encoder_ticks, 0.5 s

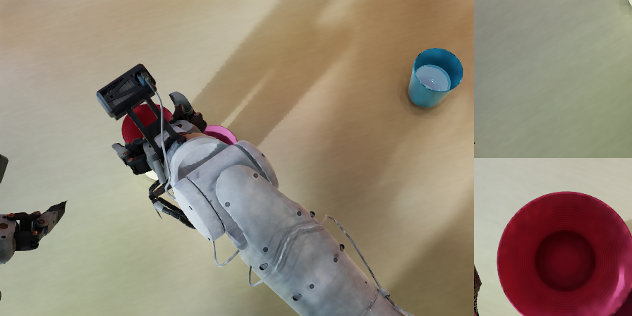R joints -54 -91 60 -81 -80 9 56, 583 -4 149, 71 28 -64, 37 -93 0, 102. L joints 70 -69 -79 -103 60 -15 -59, 522 179 174, 66 -39 -64, -52 -86 0, 102. Camera 179 -12 1037, 34 -10 -94, -29 -96 0
1431,1017,2733,1128,1132,2151,2688,102,2846,1261,1148,881,2731,1874,1374,102

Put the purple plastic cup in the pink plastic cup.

1411,1101,2785,973,1198,2078,2794,102,2846,1261,1148,881,2731,1874,1374,102
